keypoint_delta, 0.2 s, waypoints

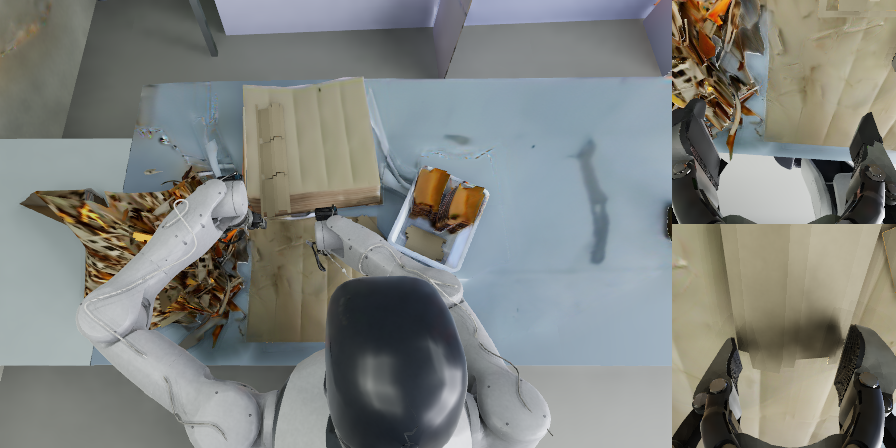R -17 1309 379, -2 99 11, 99 0 13, 76. L -260 1101 386, -2 100 9, 99 1 12, 100. Camera 1338, -1 94 34, 100 1 0

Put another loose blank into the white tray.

R500471503505500504492500503 L500500500500500500500500500
